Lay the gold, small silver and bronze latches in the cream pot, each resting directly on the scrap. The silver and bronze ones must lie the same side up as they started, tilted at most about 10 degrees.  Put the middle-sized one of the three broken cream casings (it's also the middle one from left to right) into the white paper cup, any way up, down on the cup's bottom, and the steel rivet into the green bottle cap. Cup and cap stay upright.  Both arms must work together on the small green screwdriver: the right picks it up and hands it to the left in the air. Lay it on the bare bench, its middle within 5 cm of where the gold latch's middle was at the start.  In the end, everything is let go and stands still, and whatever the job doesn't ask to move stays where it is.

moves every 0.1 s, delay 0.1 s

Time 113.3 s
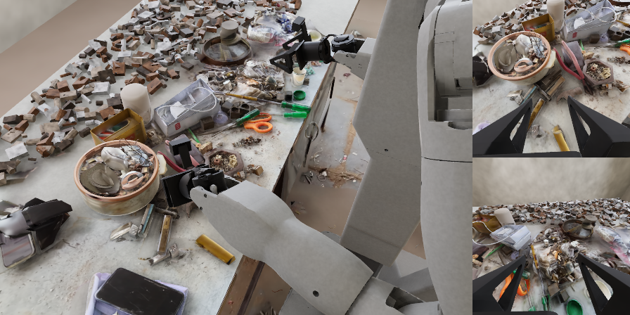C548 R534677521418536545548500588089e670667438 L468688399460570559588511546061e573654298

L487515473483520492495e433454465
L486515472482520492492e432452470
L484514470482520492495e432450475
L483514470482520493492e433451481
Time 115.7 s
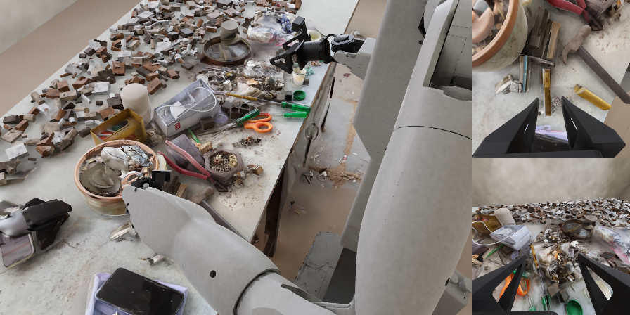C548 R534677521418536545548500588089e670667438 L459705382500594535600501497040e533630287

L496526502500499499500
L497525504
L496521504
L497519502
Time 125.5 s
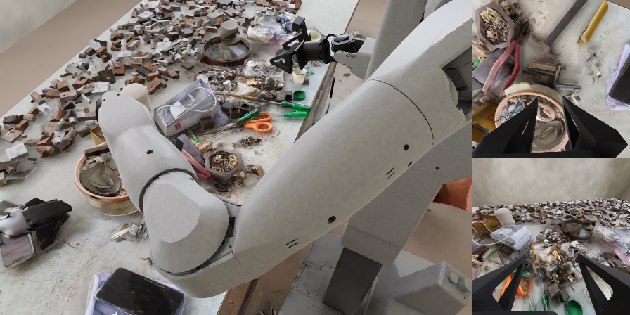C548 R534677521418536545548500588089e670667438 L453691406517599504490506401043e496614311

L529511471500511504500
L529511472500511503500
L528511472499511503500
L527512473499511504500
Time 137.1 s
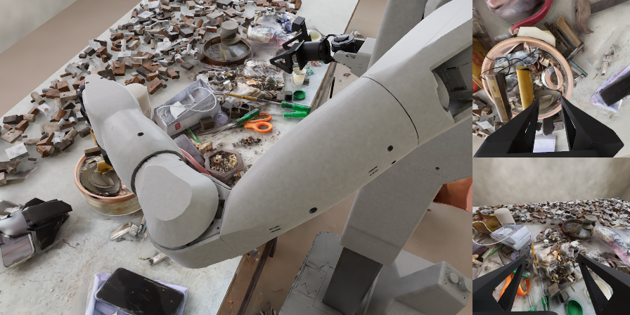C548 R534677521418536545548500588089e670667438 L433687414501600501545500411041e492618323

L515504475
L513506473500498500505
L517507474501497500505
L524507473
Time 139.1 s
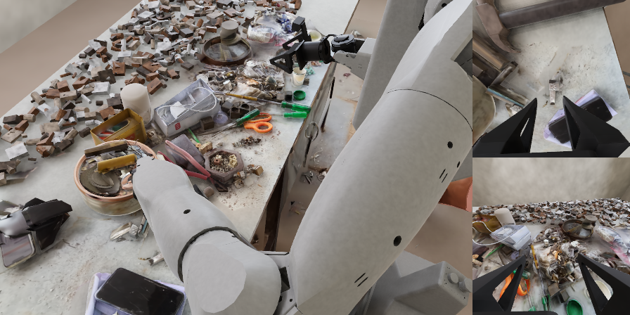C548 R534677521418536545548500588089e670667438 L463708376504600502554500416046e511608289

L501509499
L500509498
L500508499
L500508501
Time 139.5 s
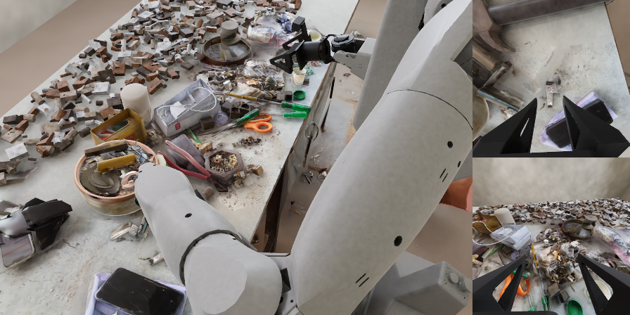C548 R534677521418536545548500588089e670667438 L464711374504600502555500416046e512609289

L501508501
L500505500
L500502501
hold
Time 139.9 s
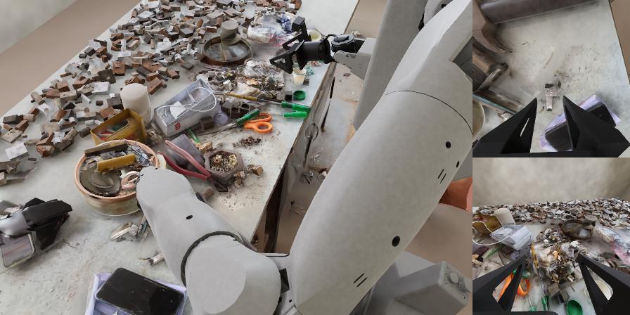C548 R534677521418536545548500588089e670667438 L464713374504600502555500416046e512610290

L498500501
L498500501
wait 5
L499508499500501501500
L500516499500502500500
L502520499
L504521500
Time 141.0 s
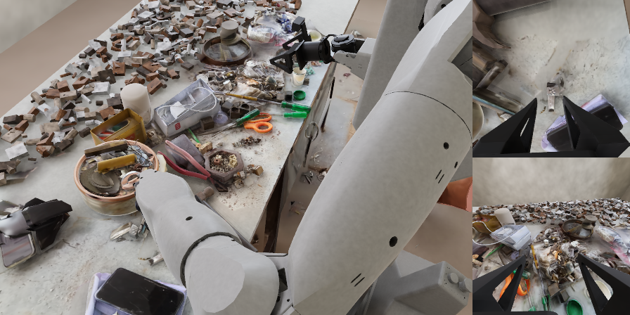C548 R534677521418536545548500588089e670667438 L463717374502600502554500416046e512612291

L503515501
L502510500
L502504499500500500460
L501502499500500500460
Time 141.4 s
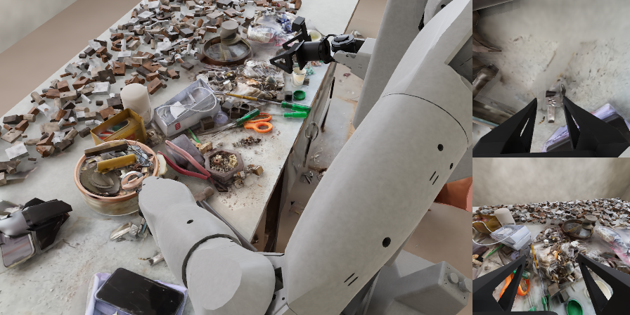C548 R534677521418536545548500588089e670667438 L463722374503600502553501415032e512614292

L502501499500500500468
L501501499500500500479
L501501499500500500479
L501501499499500500479
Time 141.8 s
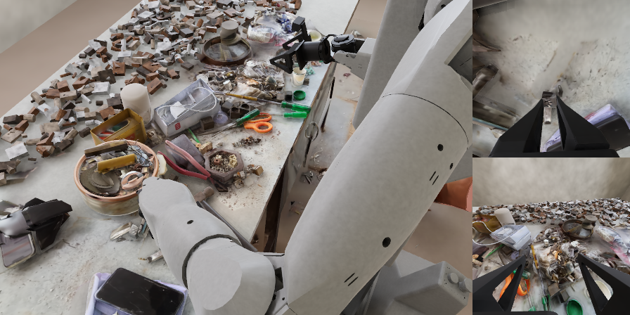C548 R534677521418536545548500588089e670667438 L463722374502600503553501415022e512614292

L502501499
hold
L501487499
L501474499
L499457500
L493447498
L490439499
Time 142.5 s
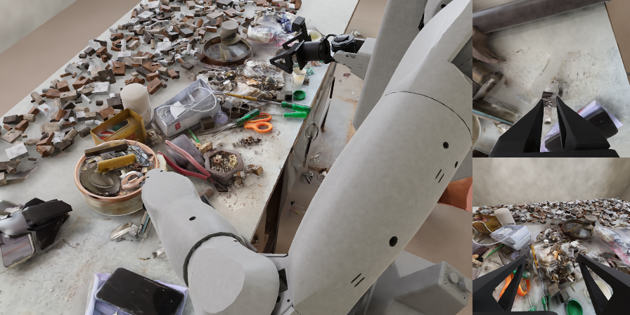C548 R534677521418536545548500588089e670667438 L466711374505600501552498415022e512608289

L492439500
L496462499
L496485499
L496497499
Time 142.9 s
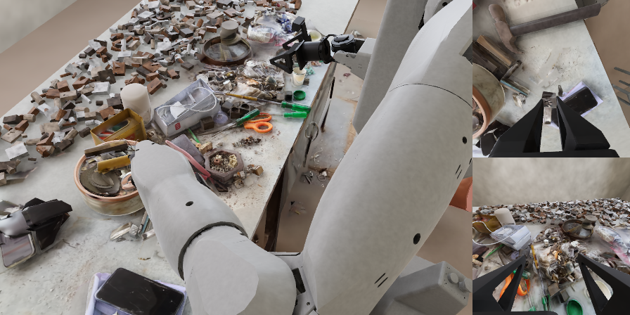C548 R534677521418536545548500588089e670667438 L464695374503600502552500415022e512601285

hold
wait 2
L499499501
L491495512501501500490
L482492524501502500490
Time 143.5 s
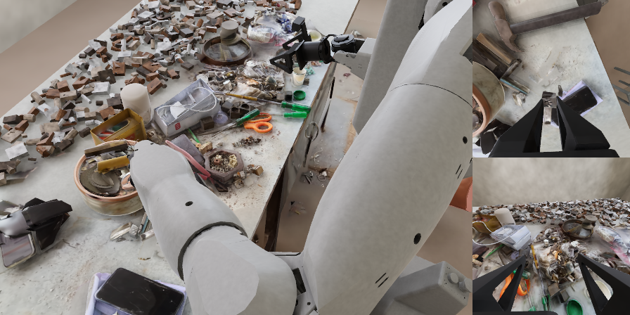C548 R534677521418536545548500588089e670667438 L464695374503600501553499415022e511602287

L477490532
L475487537502503501490
L477488534501503501490
L477489532501503501490
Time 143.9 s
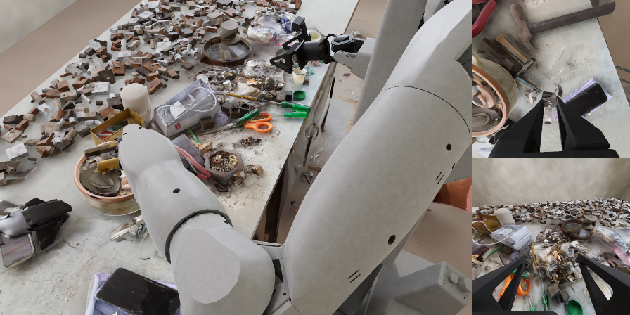C548 R534677521418536545548500588089e670667438 L455692385504600501551499414022e506608294

L477490533
L476490534501503500490
L476491532
L476492534501503501490
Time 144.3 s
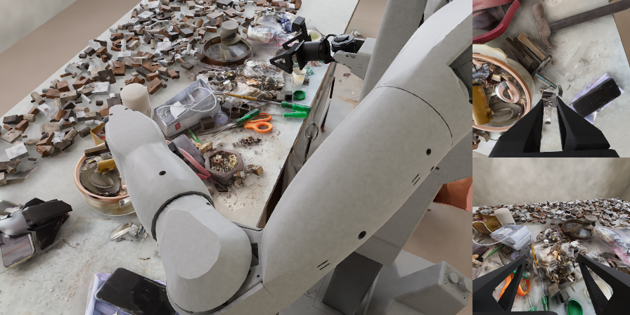C548 R534677521418536545548500588089e670667438 L448690395504600501548499412022e501613303

L476493534e487516534
L477494533500502501490e488515534
L479499534501503500490
L479502534501503500490
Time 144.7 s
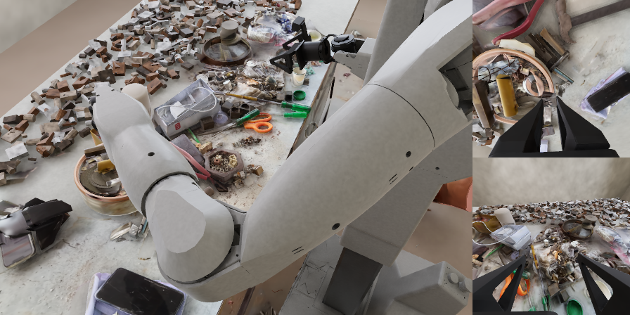C548 R534677521418536545548500588089e670667438 L438688408503600501545500411022e496618317

L480503529500503500490
L488514520
L494526512
L498526504
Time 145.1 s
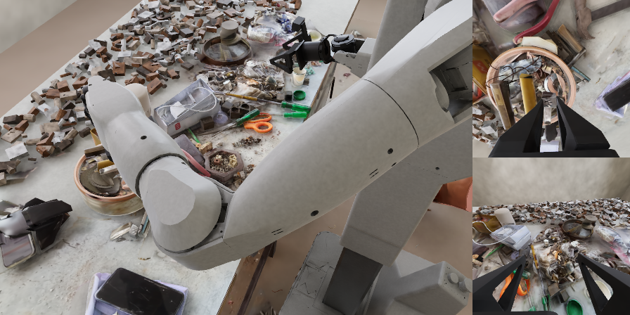C548 R534677521418536545548500588089e670667438 L432690417503600502543501410022e493621327

L502522498
L501509498500500500517
L499502499500500500517
L498501498500499500516
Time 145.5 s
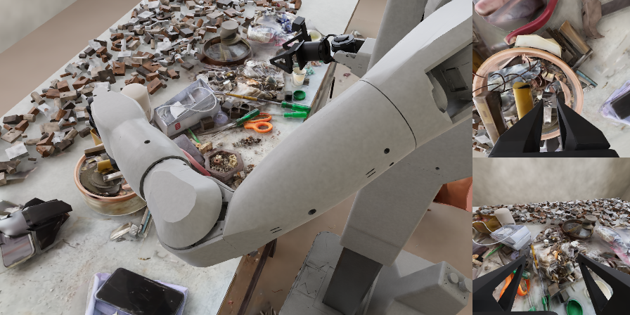C548 R534677521418536545548500588089e670667438 L433698417503600501543500410029e493624329

hold
hold
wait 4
L500487500
L500474500
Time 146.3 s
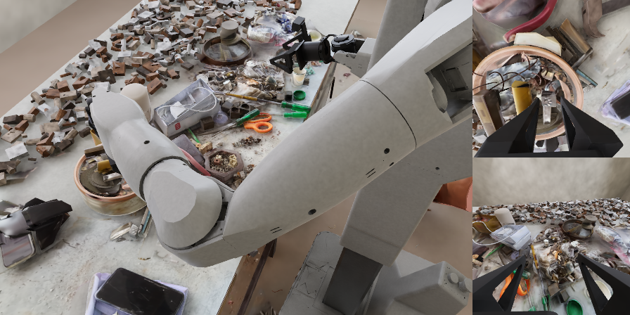C548 R534677521418536545548500588089e670667438 L433698417503600501543500410038e493624329

L500467501
L496463500
L496477499
L499492499
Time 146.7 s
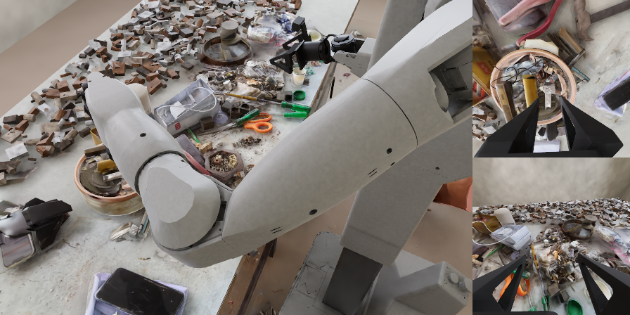C548 R534677521418536545548500588089e670667438 L433686417503600502543500410038e492621327

hold
L503503498
L502503498
L502502498
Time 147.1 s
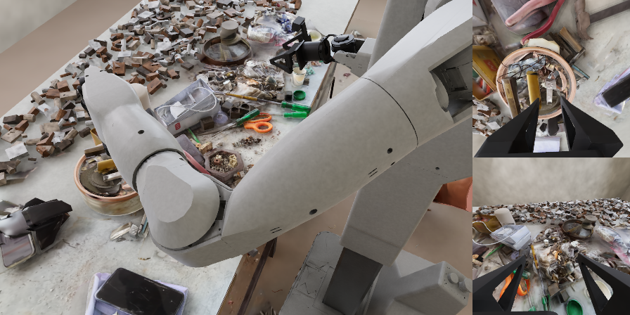C548 R534677521418536545548500588089e670667438 L432684418503600502543501410038e492620327

L501502498
hold
hold
hold
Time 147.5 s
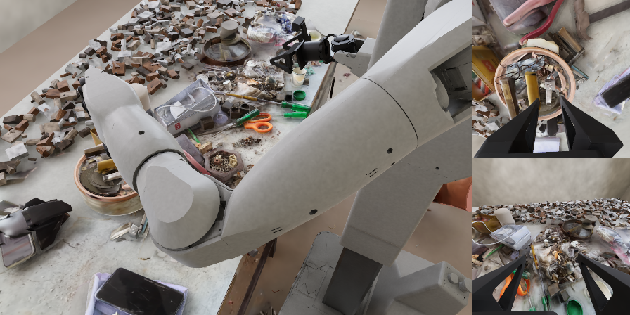C548 R534677521418536545548500588089e670667439 L432685417503600502543500410038e492620327

R497503494500494495492
R494505488499488489492
R492504486499485486486
R492498491501485488491
R491499489501485488486
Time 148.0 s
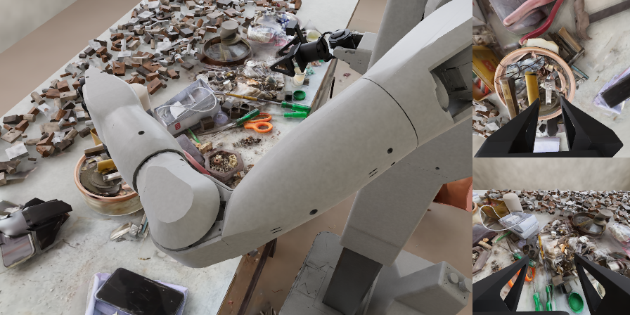C548 R532680515419551529532496595072e671668451 L432685417503600502543500410038e492620327

R491502487500485487492
R491501489500485487487
R491500490501485488492
R492501490501485487487
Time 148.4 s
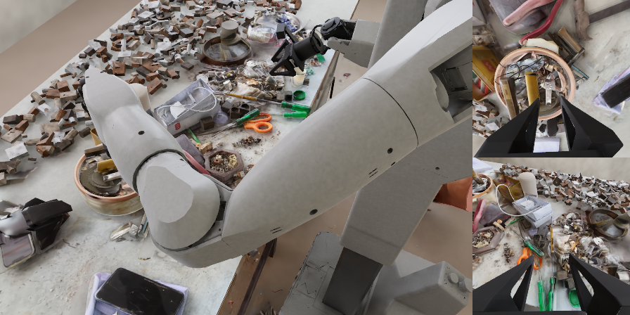C548 R529681508425565511510494599055e671667470 L432685417503600502543500410038e492620327

R496505491501486486492
R495502495501490491495e504454621
R496504494501488487492e493440637
R497508488501483482491e477424652
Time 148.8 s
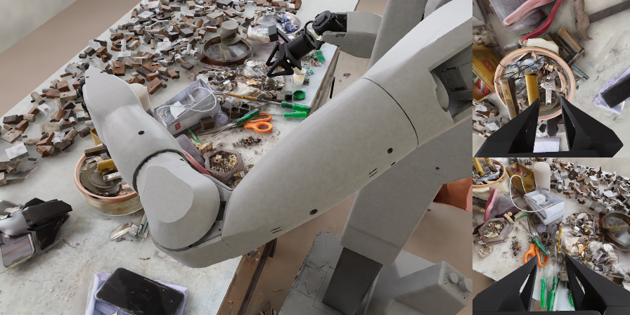C548 R526681504429570503499495600043e669662491 L432685417503600502543500410038e492620327

R497510485501479478486e460410660
R498512486501477475492e443397663
R500515483502476473489e430392655
R502519482503476471494e418389645
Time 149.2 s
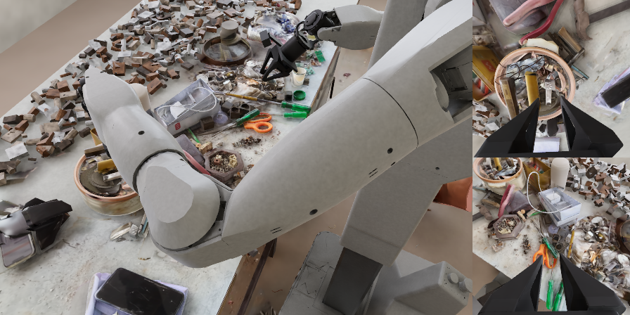C548 R521681496433574492486497599028e665655510 L432685417503600502543500410038e492620327

R503524476504480472500e417399627
R504529470504484474500e418413608
R505533466505487475500e419426591
R507532474506490477500e426429582
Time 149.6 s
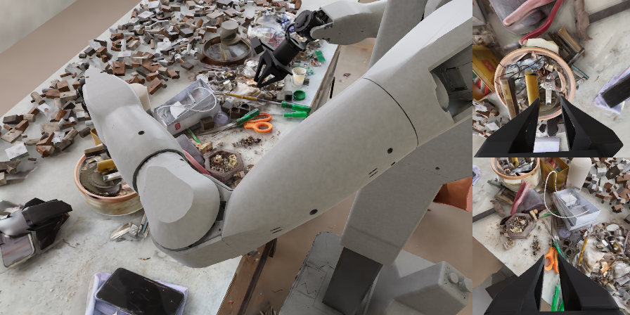C548 R517681486439577483474500596023e654648525 L432685417503600502543500410038e492620327

R507534469506492479500e427442567
R505535463506494481500e428454553
R503536457507496483500e428466539
R503532463506497486500e435468534
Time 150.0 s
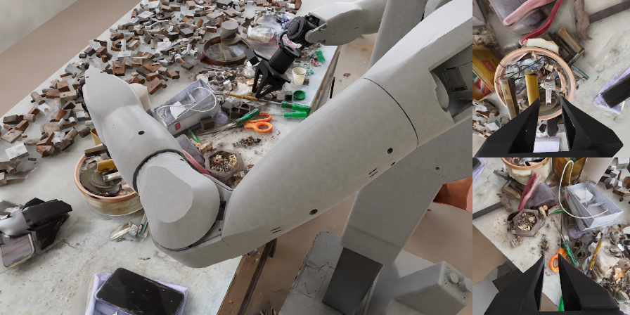C548 R516685477446582481469502595023e644643533 L432685417503600502543500410038e492620327

R500530458506498488500e436479523
R496528454506499491500e437489512
R492525449505499493500e439498502
R491517456503499496500e447498501
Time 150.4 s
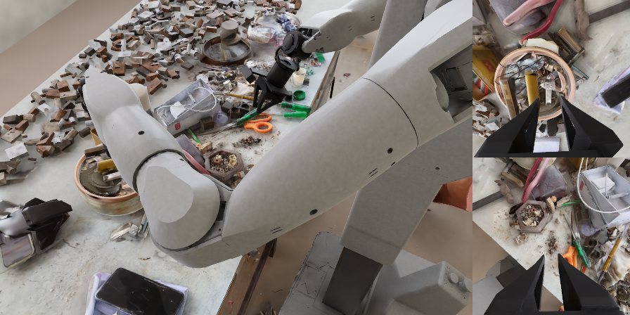C548 R517693468454587484468501595023e632640536 L432685417503600502543500410038e492620327

R488511456e453503494
R484505462e460507489
R482504464
R489502474
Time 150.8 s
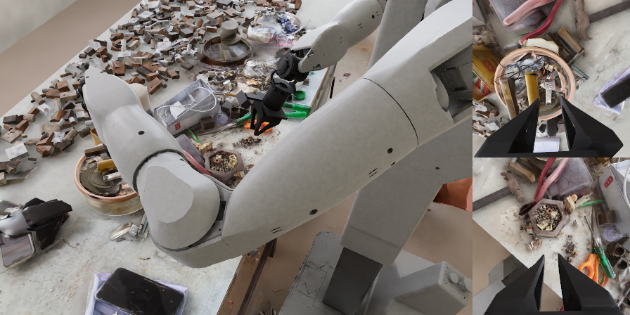C548 R514698454456588485468500595023e619641534 L432685417503600502543500410038e492620327

R493506473e475503492
R494510469e471502491
R490510468
R485498475
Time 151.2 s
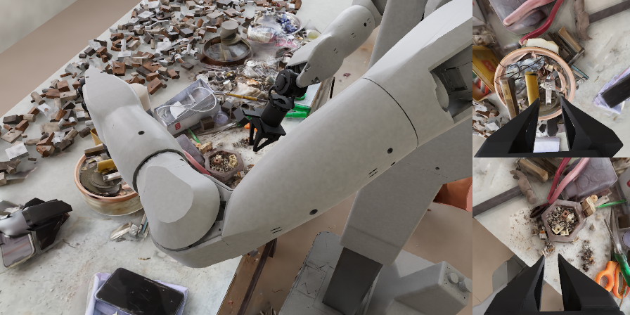C548 R512703442457589485468500595023e610644530 L432685417503600502543500410038e492620327

R493507483
R497516491e484495500
R499521497e484492502
R497511498
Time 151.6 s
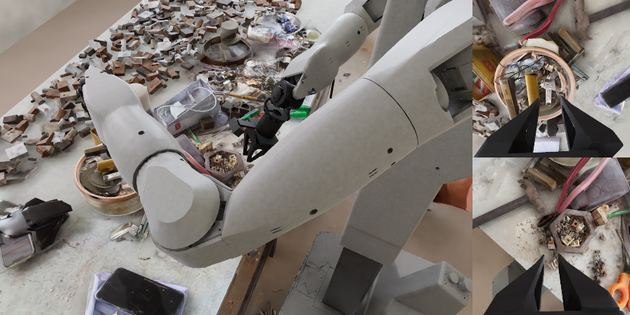C548 R513709436458589484467502594023e604646526 L432685417503600502543500410038e492620327

R489501501
R494505499
R499509499
R500509500e496498500
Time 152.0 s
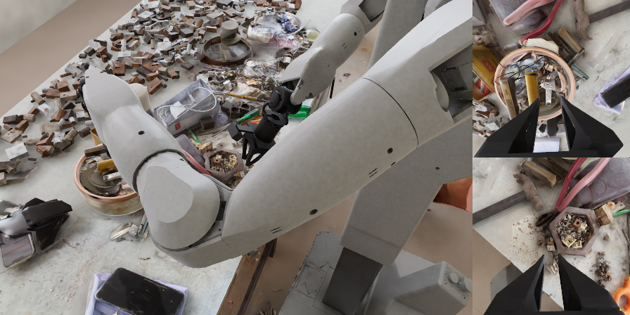C548 R509710436455588484468500595023e602645527 L432685417503600502543500410038e492620327

R499508500e496498500
R499507499
R497505500
R498503500
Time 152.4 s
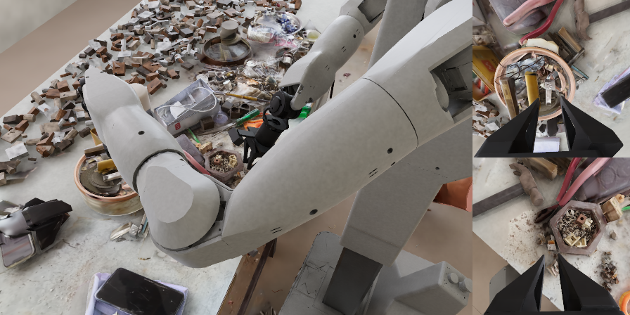C548 R510713436456588484468501595023e602644526 L432685417503600502543500410038e492620327

R499501499
hold
hold
R504505499500498500500
R508510500500496500500
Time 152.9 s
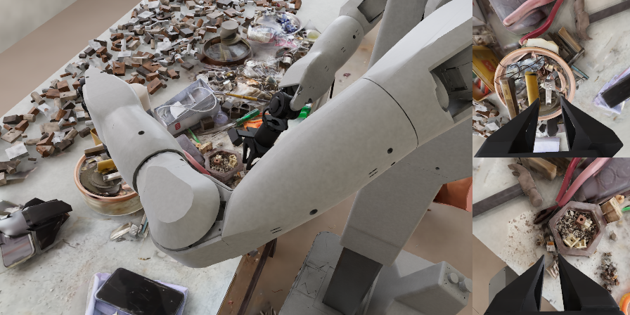C548 R510713436455588484467501594023e602645526 L432685417503600502543500410038e492620327

R504513499500497499500
R494512500
R487511500
R487510497e496509489
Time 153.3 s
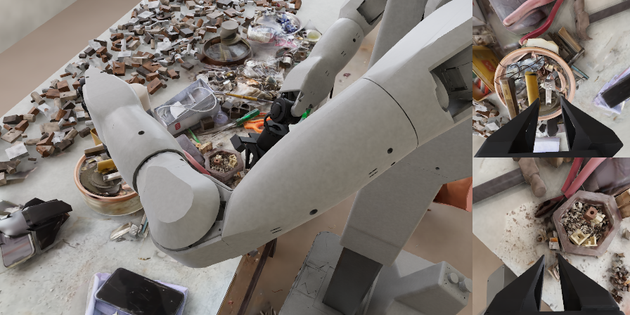C548 R510719436457589483465501594023e601645525 L432685417503600502543500410038e492620327

R490507494e498509489
R494507496
R500507497
R500503499
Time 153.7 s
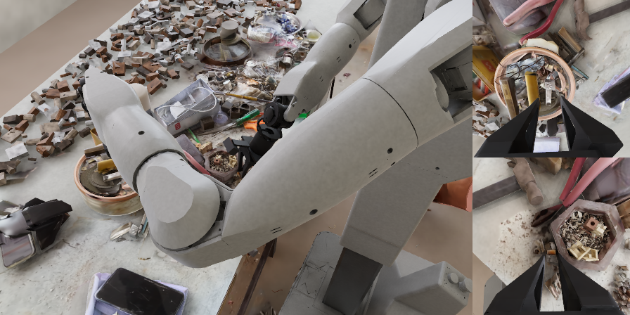C548 R507721435456588483465501594023e600647523 L432685417503600502543500410038e492620327

R500501499500500500486
R501501499500500500486
R501501499500500500492
R501501499500500500494
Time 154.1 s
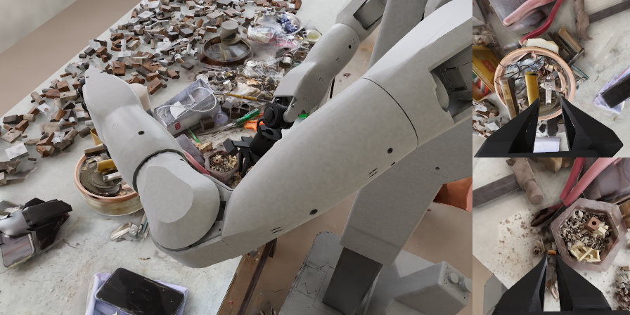C548 R507721435456588483465501594014e600647523 L432685417503600502543500410038e492620327

R500501500500500500494
R500500500500500500495
R501500500
R501501500
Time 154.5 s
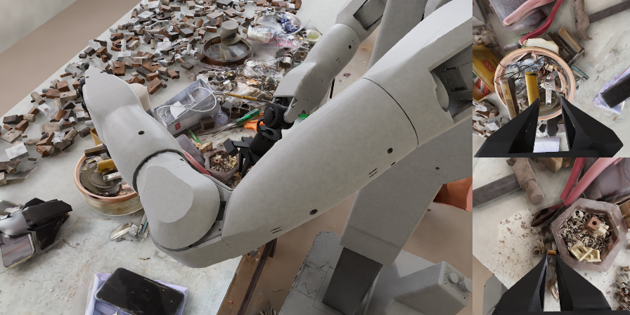C548 R507721435456588483465500594014e600647523 L432685417503600502543500410038e492620327

R500488500
R500476500
R501466504
R500464509
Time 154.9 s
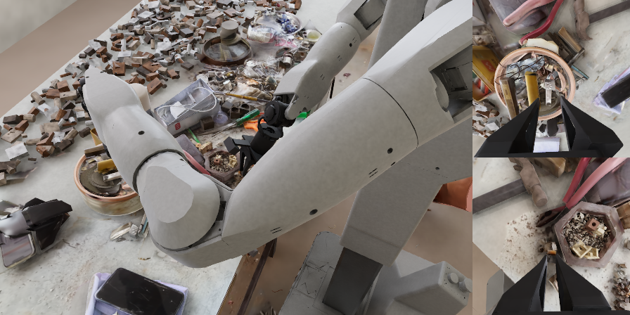C548 R508715432457588481464502593014e601646524 L432685417503600502543500410038e492620327

R502466524
R503466533
R502478526e505479523
R500492515e500486513
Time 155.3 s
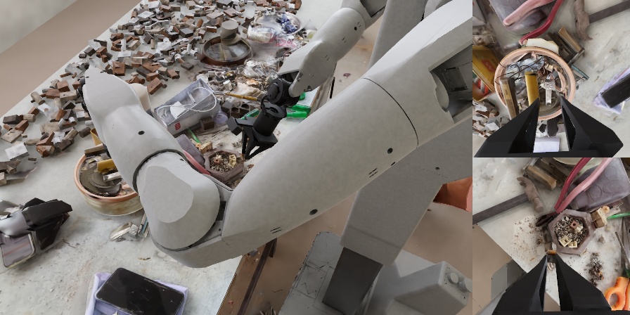C548 R509703441457588482464501593014e603642530 L432685417503600502543500410038e492620327

R498498504
R498498499
R499498499
R499498500
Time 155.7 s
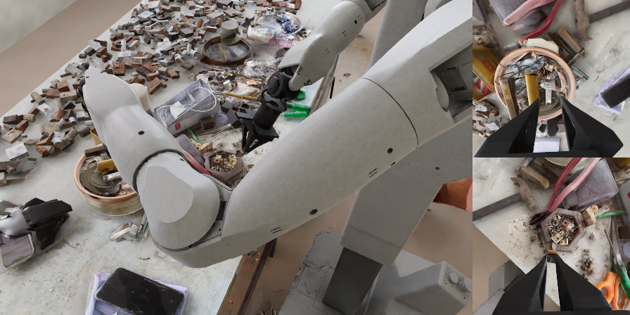C548 R509703443456588483465500594014e604638534 L432685417503600502543500410038e492620327

hold
R506499514
R512498527
R516498539
R510500535
R510499532
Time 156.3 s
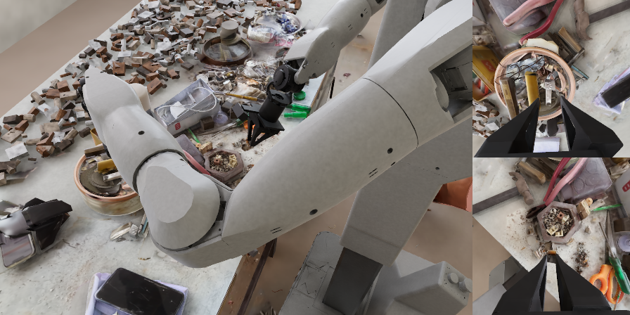C548 R514703453457589483465501594014e610634539 L432685417503600502543500410038e492620327

R513497530e520480519
R516495534
R510497533
R508497533
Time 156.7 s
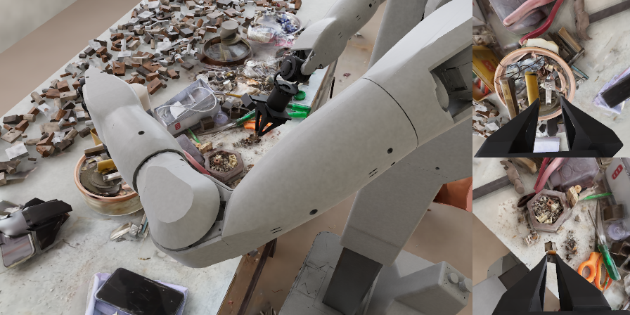C548 R519702461457588482464502593014e617628544 L432685417503600502543500410038e492620327

R512497532
R515496535
R511499532
R511499532e525488507
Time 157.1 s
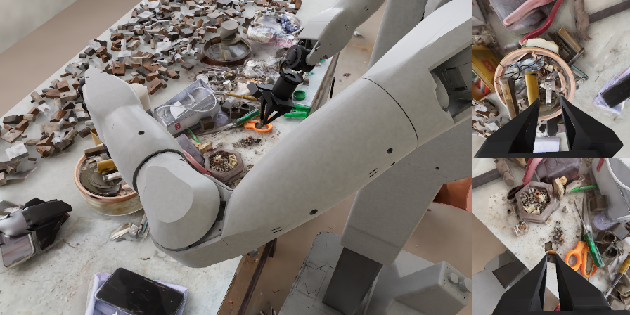C548 R524702474457588482465501593014e626621549 L432685417503600502543500410038e492620327

R512497531e528487507
R517497536
R516502530
R514501530
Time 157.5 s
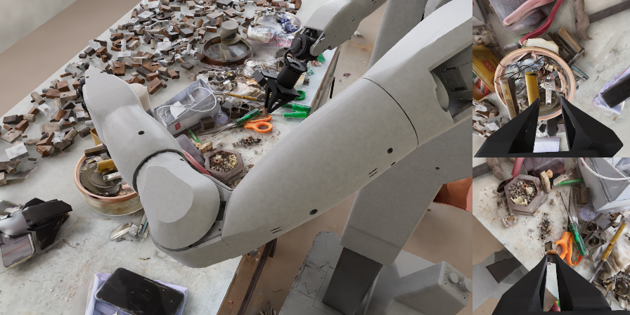C548 R529701485456588483465501594014e635616552 L432685417503600502543500410038e492620327

R513498531
R516497536
R512498533e524488503
R511498531e523489501
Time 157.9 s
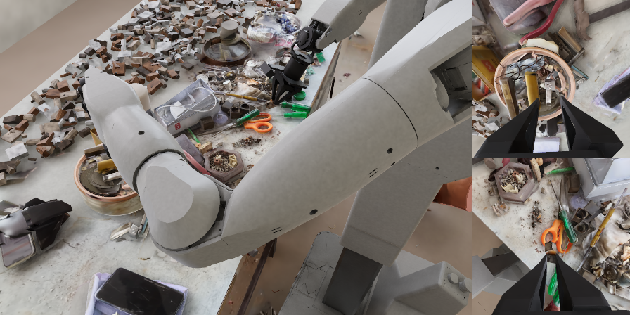C548 R533700493456588482464501593014e642610554 L432685417503600502543500410038e492620327

R514499531
R521502534
R516501530
R513499533
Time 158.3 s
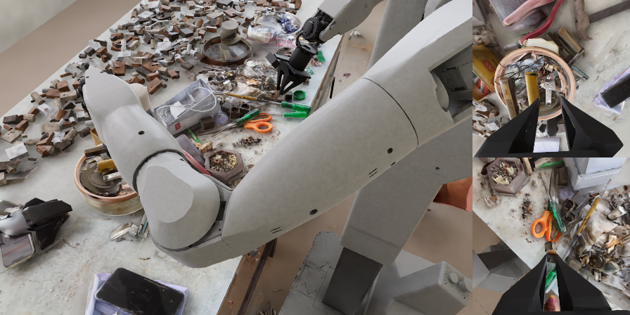C548 R539700505456588482464501593014e651605555 L432685417503600502543500410038e492620327

R513497532
R515497537
R512498532
R512499532
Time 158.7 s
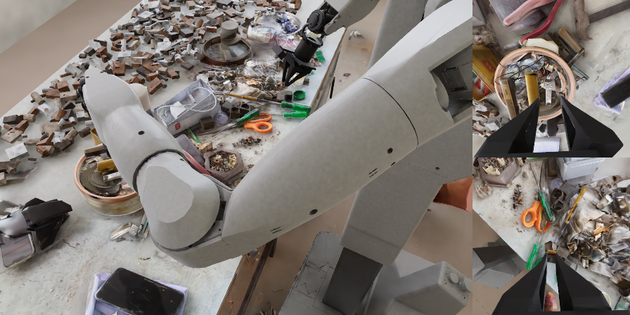C548 R543699514456588482464502593014e656600555 L432685417503600502543500410038e492620327

R513497532
R516497536
R512498531
R513499533
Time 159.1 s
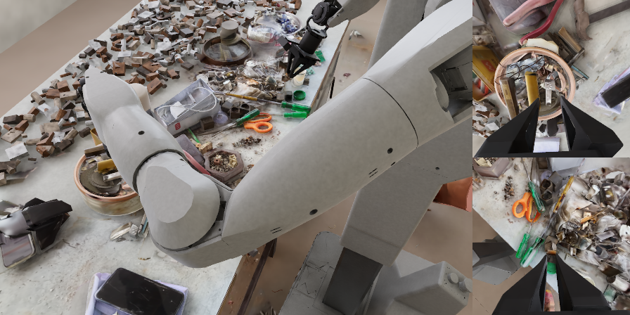C548 R548699527456588483465501594014e662595555 L432685417503600502543500410038e492620327

R514498532
R516497536
R512498531
R511502528
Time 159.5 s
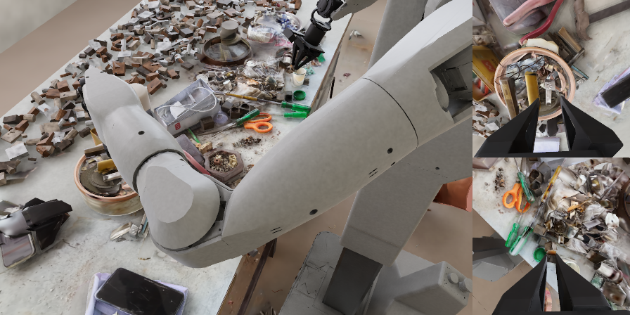C548 R552698536456588482464501593014e666591555 L432685417503600502543500410038e492620327

R509505522
R509506520
R509506519
R506504512
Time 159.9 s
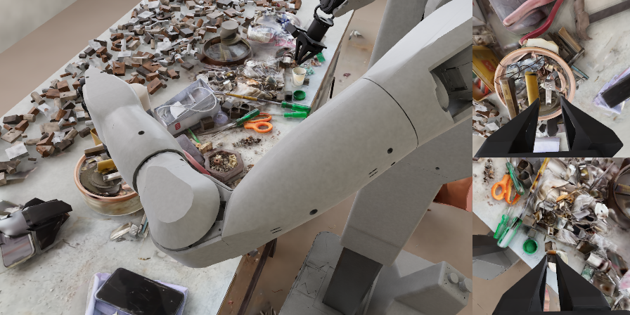C548 R555700544455588482464501593014e668590554 L432685417503600502543500410038e492620327

R503506506
R502509502
R502510501
R502510500
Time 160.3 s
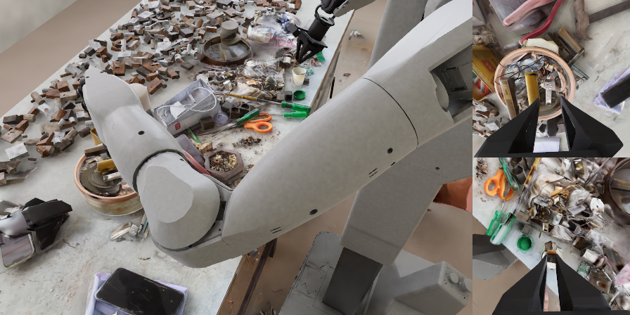C548 R556702546455588483465500594014e668590554 L432685417503600502543500410038e492620327

R500509499e500508498
R500509500e500509498
R503512499
R508514497
